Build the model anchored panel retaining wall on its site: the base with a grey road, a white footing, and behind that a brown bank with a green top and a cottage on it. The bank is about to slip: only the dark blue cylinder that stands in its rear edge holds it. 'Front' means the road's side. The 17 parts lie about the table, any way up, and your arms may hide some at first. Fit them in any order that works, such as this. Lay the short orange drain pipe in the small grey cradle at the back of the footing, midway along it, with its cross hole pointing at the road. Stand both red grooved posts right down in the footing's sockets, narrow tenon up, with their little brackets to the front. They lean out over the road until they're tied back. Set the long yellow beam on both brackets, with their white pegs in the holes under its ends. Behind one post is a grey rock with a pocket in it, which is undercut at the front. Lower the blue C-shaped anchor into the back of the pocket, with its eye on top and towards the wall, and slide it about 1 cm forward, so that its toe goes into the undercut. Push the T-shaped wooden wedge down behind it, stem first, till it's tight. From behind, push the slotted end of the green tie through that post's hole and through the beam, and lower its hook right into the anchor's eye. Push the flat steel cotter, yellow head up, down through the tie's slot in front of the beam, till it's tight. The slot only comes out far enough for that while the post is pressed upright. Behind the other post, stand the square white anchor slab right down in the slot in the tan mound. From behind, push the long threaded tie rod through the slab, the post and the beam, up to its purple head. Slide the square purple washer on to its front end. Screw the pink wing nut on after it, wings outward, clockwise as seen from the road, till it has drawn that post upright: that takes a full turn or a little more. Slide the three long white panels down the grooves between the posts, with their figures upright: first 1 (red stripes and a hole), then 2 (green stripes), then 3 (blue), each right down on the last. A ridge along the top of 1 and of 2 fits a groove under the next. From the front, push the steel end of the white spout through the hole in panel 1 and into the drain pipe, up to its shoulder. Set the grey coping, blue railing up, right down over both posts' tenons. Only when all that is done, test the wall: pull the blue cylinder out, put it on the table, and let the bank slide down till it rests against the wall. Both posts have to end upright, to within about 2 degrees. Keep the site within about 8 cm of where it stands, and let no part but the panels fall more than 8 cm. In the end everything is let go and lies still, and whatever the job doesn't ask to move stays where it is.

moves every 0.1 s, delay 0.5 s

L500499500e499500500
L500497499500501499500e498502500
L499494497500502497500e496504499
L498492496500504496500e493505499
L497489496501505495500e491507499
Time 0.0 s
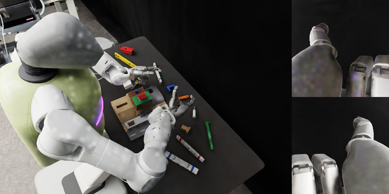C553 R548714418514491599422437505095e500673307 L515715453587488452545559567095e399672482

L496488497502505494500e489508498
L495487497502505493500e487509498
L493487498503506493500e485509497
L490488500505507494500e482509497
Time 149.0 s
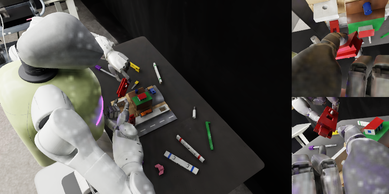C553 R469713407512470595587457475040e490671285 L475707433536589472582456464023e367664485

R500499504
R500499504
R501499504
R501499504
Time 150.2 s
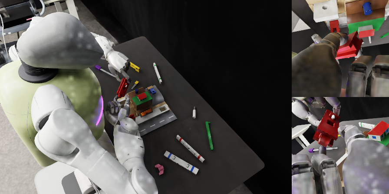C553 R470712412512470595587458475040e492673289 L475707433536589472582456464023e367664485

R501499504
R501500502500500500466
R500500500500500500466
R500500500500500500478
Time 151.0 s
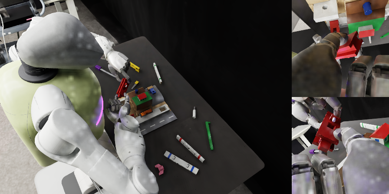C553 R470711415512470595588459476024e492674291 L475707433536589472582456464023e367664485

hold
hold
L500500500500500500514
L500500500500500500508
L500500500500500500507
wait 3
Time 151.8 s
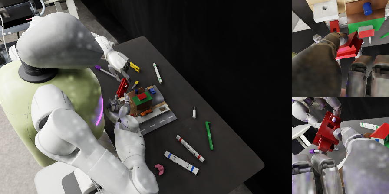C553 R470711415512470595588459476024e492674291 L475707433536589472582456464023e367664485

L500500502499500500514
L500499504499500500514
L497492506500500500508
L494485506
L493483506
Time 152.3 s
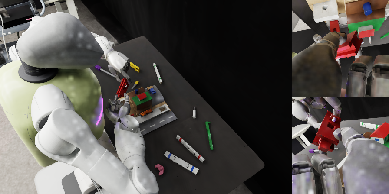C553 R470712415512471595588459476024e492674291 L475707433536589472582456464026e367664485

L492483506
L495491504
L499499502
hold
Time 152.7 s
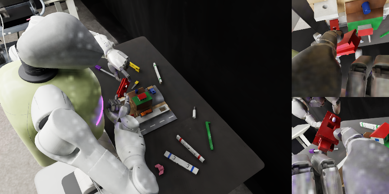C553 R470712415512471595588459476024e492674291 L475705434536589471582455465038e366663485

hold
hold
R501501494498500501490e499496495
R504505478493500505490e497485482
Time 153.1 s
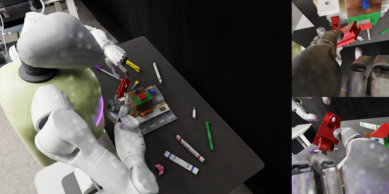C553 R470712415512471595588459476024e492674291 L473699436536589471582455465038e363658486

R506508462488500510490e493473470
R506506455486501513490e488467465
R504502459488502513490e486469469
R502500473492502509490e489479480
R501499489497501504490e495492492
R500499498
